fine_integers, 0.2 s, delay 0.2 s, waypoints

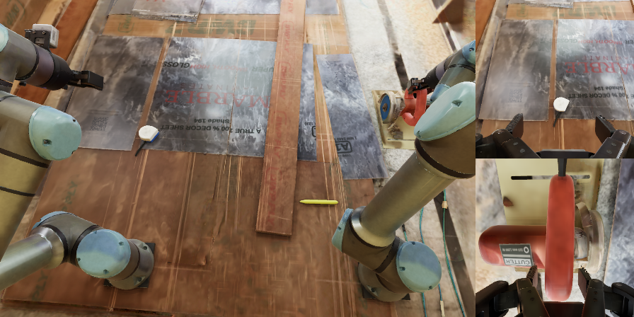R 626 -588 150, 38 -5 -93, 3 100 -4, 54. L 373 456 424, 48 -1 -88, -2 -100 -1, 88. Camera -120 36 992, 46 3 -88, 4 -100 -1
62623,-58833,14977,354,27554,-638,5398,37297,45632,42393,-30419,400,-7807,8754

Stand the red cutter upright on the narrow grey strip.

62625,-58902,14961,389,27582,-637,3,37215,45639,42338,-30486,404,-7821,8737
